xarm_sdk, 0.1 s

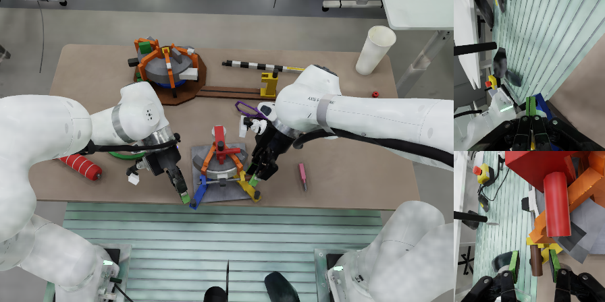R 222 -75 107, -49 45 -74, 86 10 -50, 41. L 173 110 51, -66 -38 -64, 56 32 -77, 0. Camera -150 0 1036, 44 0 -90, 2 -100 1
right.set_servo_cartesian([222.3, -74.7, 107.3, -146.0, -26.0, 80.4])
right.set_gripper_position(427)
left.set_servo_cartesian([172.6, 110.0, 50.8, -130.1, 0.1, 119.8])
left.set_gripper_position(0)

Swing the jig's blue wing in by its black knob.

right.set_servo_cartesian([226.7, -78.8, 113.7, -145.9, -26.0, 80.3])
right.set_gripper_position(429)
left.set_servo_cartesian([172.6, 110.0, 50.8, -130.0, 0.2, 119.8])
left.set_gripper_position(2)
